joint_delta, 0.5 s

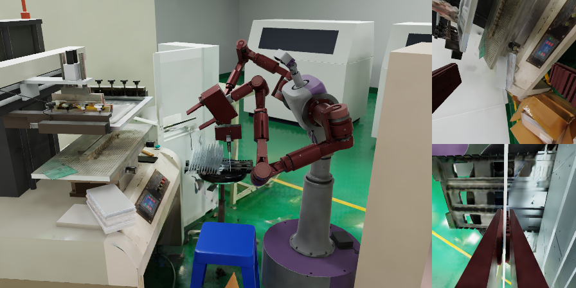R joints 55 50 -58 -106 107 49 -36, 332 -427 -30, -7 1 -100, 99 -11 -7, 2. L joints -11 81 -52 -114 -22 115 23, 573 259 376, 84 -9 -53, -52 -35 -77, 91. Camera 651 1776 822, -10 -93 -34, -99 11 0

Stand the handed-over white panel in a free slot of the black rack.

R492499501503500502496498 L500500500500500500500501
